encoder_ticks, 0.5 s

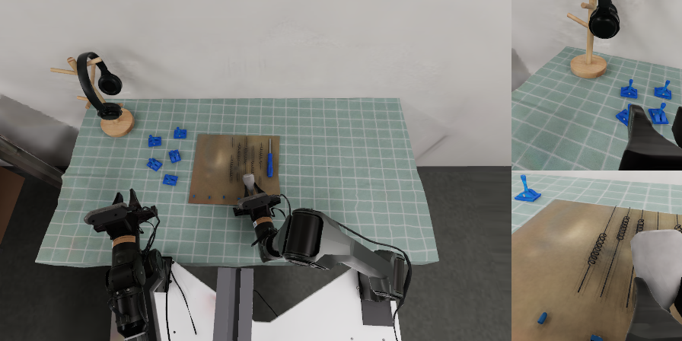R joints 78 132 -47 62 -68 -7, 255 40 50, 89 30 -34, 32 -95 1, 23. L joints 17 1 -1 1 21 0, 169 355 206, 90 31 -31, 32 -95 -2, 26. Camera -39 16 910, 38 1 -92, 3 -100 0
2941,3548,1511,2752,1270,1968,23,2246,2058,2038,2056,2282,2043,26

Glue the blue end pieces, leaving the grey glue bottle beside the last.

2939,3550,1509,2753,1277,1970,5,2246,2058,2038,2056,2282,2043,26
